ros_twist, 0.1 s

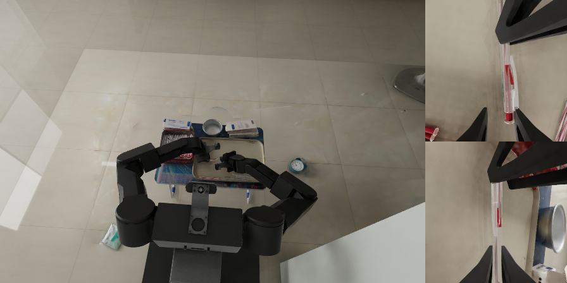R 454 -66 46, 51 58 -64, 68 19 71, 8. L 445 13 49, 8 -35 -93, -97 -24 0, 26. Camera -180 -43 1248, 52 2 -85, 7 -100 1

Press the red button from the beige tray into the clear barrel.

right_twist: {linear: {x: 0.002, y: -0.006, z: -0.001}, angular: {x: 0.00, y: 0.00, z: 0.00}}
right_gripper: {position: 0.004}
left_twist: {linear: {x: -0.023, y: 0.089, z: 0.042}, angular: {x: 0.04, y: -0.01, z: 0.00}}
left_gripper: {position: 0.026}
